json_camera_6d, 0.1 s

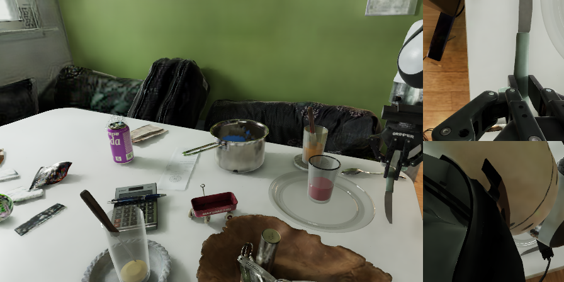R 439 79 670, -5 95 31, -88 -19 44, 19. Camera 428, -3 -90 -43
{"arm": {"position": [0.439, 0.079, 0.670], "rotation": [-0.476, 0.253, -0.842, -0.878, -0.190, 0.439], "gripper": 0.019}}

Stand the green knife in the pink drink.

{"arm": {"position": [0.435, -0.004, 0.640], "rotation": [-0.493, 0.479, -0.726, -0.866, -0.185, 0.465], "gripper": 0.000}}
